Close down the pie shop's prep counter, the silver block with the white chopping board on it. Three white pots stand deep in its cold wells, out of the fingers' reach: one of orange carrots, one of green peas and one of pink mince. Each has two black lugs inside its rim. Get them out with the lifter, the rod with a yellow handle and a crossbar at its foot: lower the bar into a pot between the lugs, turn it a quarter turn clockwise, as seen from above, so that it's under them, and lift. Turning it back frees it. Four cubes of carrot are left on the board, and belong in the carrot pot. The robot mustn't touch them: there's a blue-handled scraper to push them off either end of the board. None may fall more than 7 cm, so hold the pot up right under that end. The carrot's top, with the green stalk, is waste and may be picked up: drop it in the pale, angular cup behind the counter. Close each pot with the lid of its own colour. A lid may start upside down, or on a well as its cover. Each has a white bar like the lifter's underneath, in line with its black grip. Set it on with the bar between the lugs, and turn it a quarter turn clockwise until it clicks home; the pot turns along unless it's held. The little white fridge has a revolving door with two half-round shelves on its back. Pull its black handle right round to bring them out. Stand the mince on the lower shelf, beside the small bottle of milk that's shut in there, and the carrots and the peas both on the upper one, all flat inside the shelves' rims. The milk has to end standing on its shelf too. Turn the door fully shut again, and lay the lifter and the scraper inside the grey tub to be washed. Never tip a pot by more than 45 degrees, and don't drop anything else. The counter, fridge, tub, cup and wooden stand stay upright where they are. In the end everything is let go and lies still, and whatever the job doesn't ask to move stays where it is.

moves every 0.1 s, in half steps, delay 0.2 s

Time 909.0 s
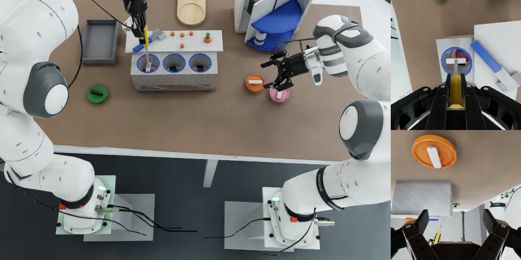C568 R564745399418557498502500400087e603638302 L456723421505595470506530595018e405646333

L496546496502504498490
L496536506504506498490
L499528518504506498490
L499524520504506498490
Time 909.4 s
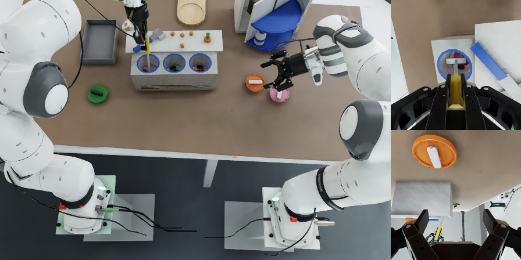C568 R564745399418557498502500400087e603638302 L456730420505595470506530595018e405646333

L499524522504506498490
L499526514508506498490
L498526504512506497490
L498524492516506499490
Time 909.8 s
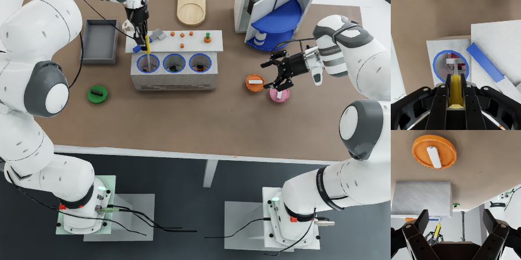C568 R564745399418557498502500400087e603638302 L456732422505595471506529596018e405646334

L495520478518506501490
L494510472522508503490
L494504468526508505490
L494500468528506506490
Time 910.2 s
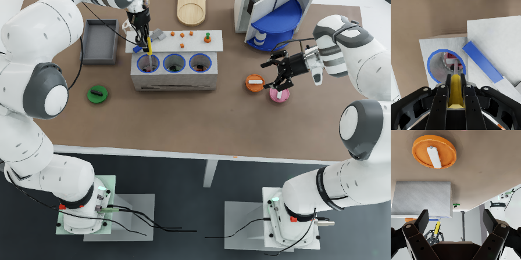C568 R564745399418557498502500400087e603638302 L458735422506597475506524597018e405645331

L492500470529506508490
L489500475525506511490
L489502477523504511490
L489504477523504511490
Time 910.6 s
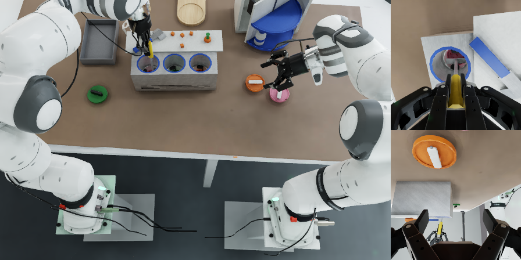C568 R564745399418558498502500400087e603638302 L459735419506599485507514599018e404642323

L489506479521504511490
L489506481519504511490
L489506483517502511490
L487506489513502509490
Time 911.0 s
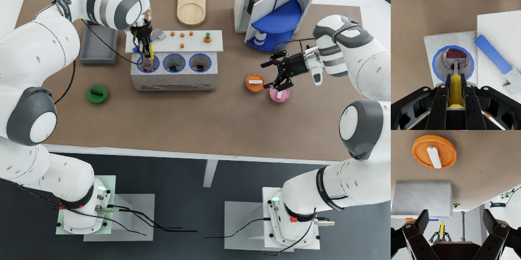C568 R564745399418558498502500400087e603638302 L459734416504600493508507599018e403641316

L488506493511502509490
L486506495508504508490
L488506497508504508490
L488506497508504508490
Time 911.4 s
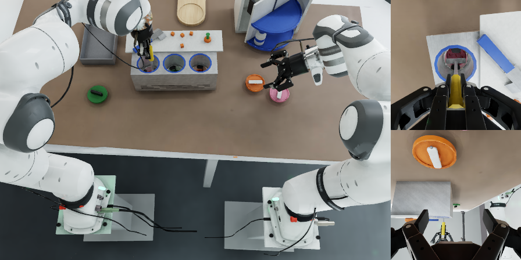C568 R564745399418558498502500400087e603638302 L460734415503600496507504600018e403640313

L490504497506502506490
L492502496504502504490
L494500498
L496500502
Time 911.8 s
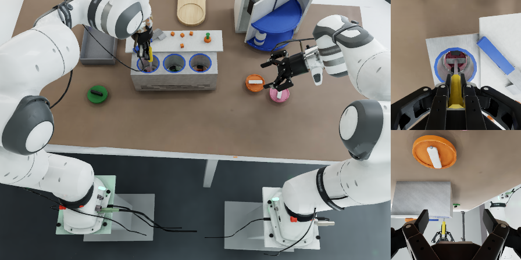C568 R564745399418558498502500400087e603638302 L459735414501600499508501600018e403640312

hold
hold
hold
hold
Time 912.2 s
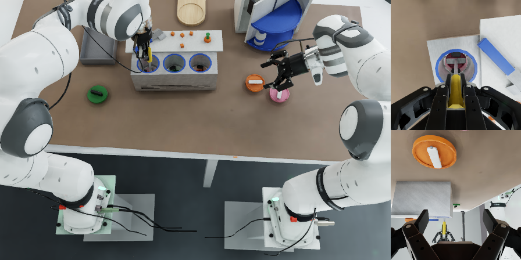C568 R564745399418558498502500400087e603638302 L458735414500600500509500600018e403640311

hold
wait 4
R484496503 L502500502500512500490
R470492506500498502500 L502500502500526500490
R429482516498494504500 L502500502500564500490
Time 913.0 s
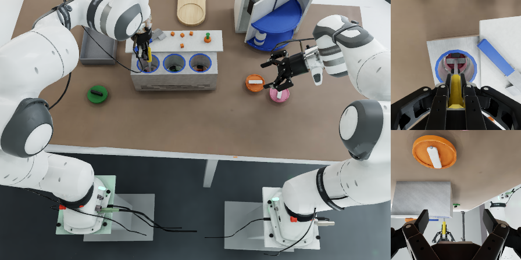C568 R564745399418558498502500400087e603638302 L458735414500600500509500600018e403640311

R393472526498492508500 L502500502498596500490
R358464538499490510500 L502500502498618500490
R340464545499490510500 L502500502498630500490
R334466549499488510500 L502500502498638500490
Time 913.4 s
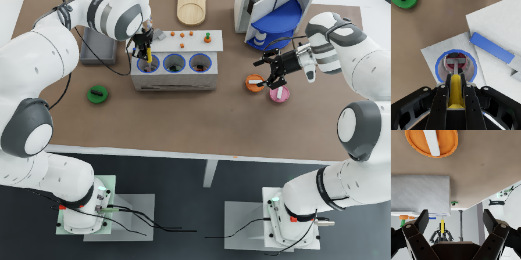C568 R554742399417556495506499400087e601639303 L458735414500600500541500591018e403640311

R333468551499488512500 L502500502498646500490
R335466553499488512500 L502500500498646500490
R337466555499490514500 L504500500500644500490
R341466555499490514500 L504502500500644500490
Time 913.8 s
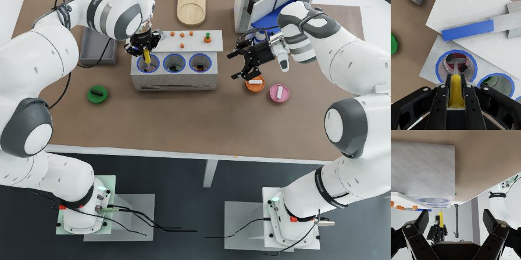C568 R529736404416553488513499401087e595640309 L458735414500600500591500542018e402640311

R345466553497490514500 L504502500500648500490
R343466553497490514500 L502502500500642500490
R339464553497490514500 L502502500500634500490
R343466551497490514500 L502502500500618500490
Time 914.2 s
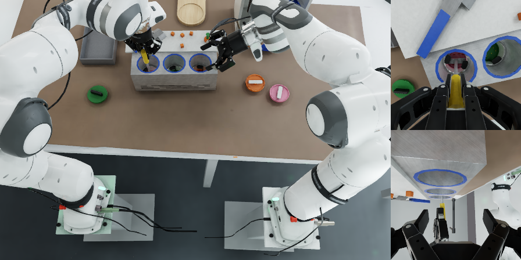C568 R505731409414549483520499402087e588643318 L458735414500600500595500468018e402640311

R346468549497490514500 L502504500500606500490
R368482541497492512500 L504504500498580500490
R386496534497494512500 L504504498498558500490
R419506525499498510500 L504500498498534500490
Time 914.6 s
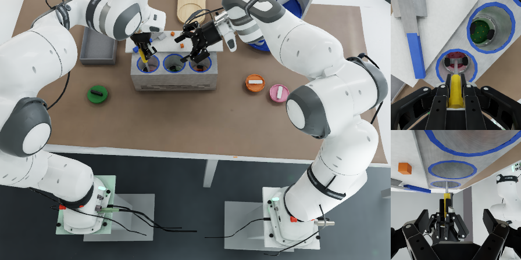C568 R482726414414545477525499403087e579649327 L458734414500600500559500420018e402640311

R445510519498500508500 L504496500498520500490
R469504516498502508500 L504482500498510502490
R483494513498502508500 L506470502498508504490
R489488513498504508500 L510452503496506508490
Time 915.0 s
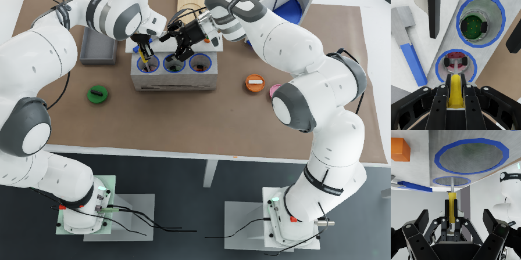C568 R471729416414544474529499404087e574654332 L458734414500600500545500411018e402640311

R491486511500504508500 L514436505495506510490
R491486511498502508500 L516424507493504510490
R493488510498502508500 L519420509493502510490
R494490508500502506500 L517416509494500506490
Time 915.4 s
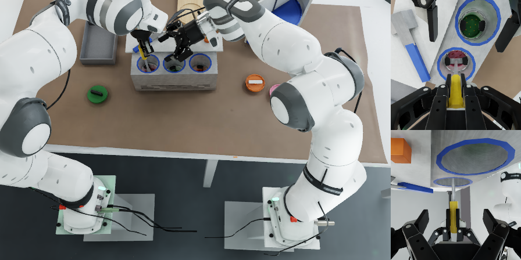C568 R470729416414543474528499404087e573655333 L458729414497600500542501409018e402640311

R496496506 L515412509496498504490
R498498504 L510408507
L508404504
L508410504
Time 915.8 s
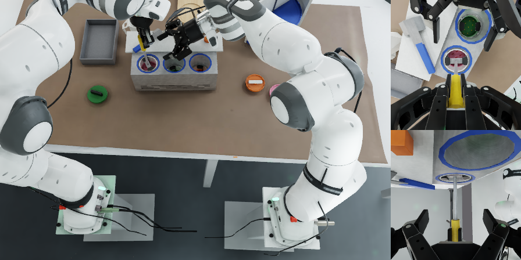C568 R469728417412541475527499404087e573655333 L459716415494600498542501409018e402640313

L508416504
L508434504
L508450504
L508470504
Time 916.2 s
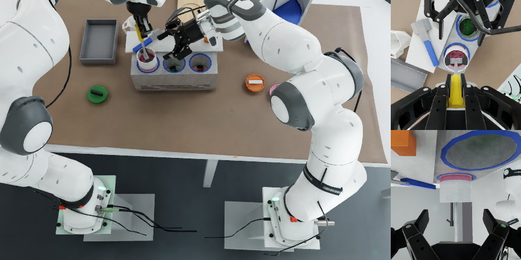C568 R469728418412541475527500404087e573655334 L459704415494600498542501409018e402640313

L508484504
L508492502
L508494502
L508494500
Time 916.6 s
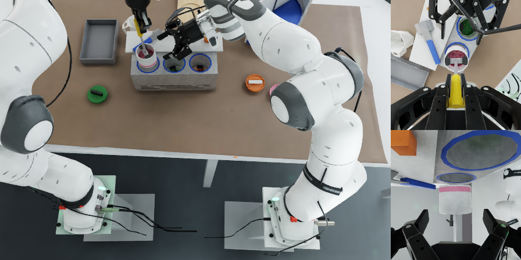C568 R469728418412541475527500404087e573655334 L459699415494600498543501410018e403640314

L506494500
L502496500
hold
hold
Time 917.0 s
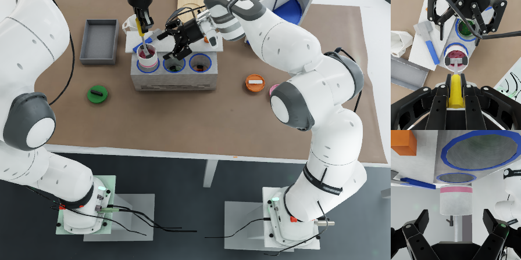C568 R469728418412541475527500404087e573655334 L460699415493600497543500410018e403641315

hold
hold
hold
hold
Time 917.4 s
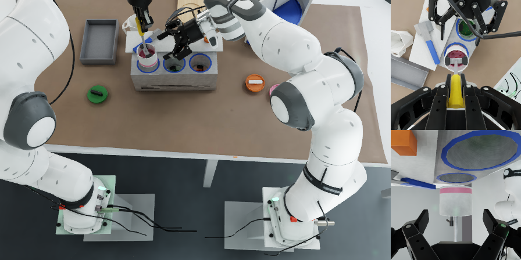C568 R469728418412541475527500404087e573655334 L460699416493600497543500410018e404641316

R496504496
R490506497
R475514491
R461522488
R451530485
R447532485
R447530487
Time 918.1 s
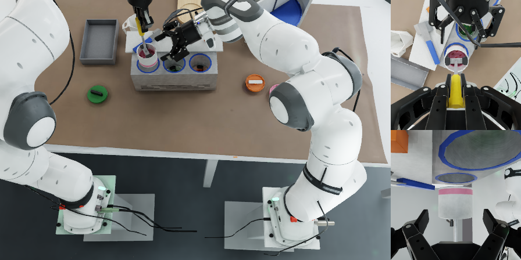C568 R466729416412540475527500404087e572655334 L460699416493600497543500410018e404641316

R451524491
R462518496
R472512500
R484506503
